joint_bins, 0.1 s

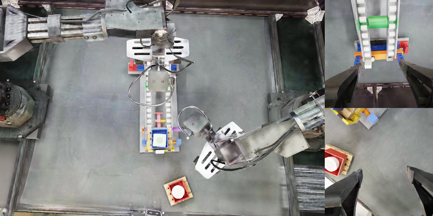R joints 26 -1 26 -9 59 70, -129 -142 114, 7 17 -98, 77 -63 -6, 70. L joints 10 24 -20 8 87 94, 114 5 181, 12 2 -99, -7 100 1, 61. Camera -209 -11 784, 29 0 -96, 3 -100 1

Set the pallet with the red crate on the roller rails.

129 136 119 130 131 138 242 128 128 128 128 128 128 216
